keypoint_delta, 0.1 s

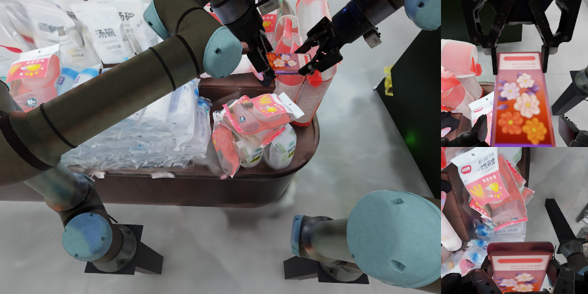R 217 452 524, -57 82 2, -3 0 -100, 67. L 137 456 526, 58 81 -2, -4 0 -100, 87. Camera 1046, 1 86 50, 100 -1 0

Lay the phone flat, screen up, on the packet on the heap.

R500500500499500460502500540 L500500500502501543498501458
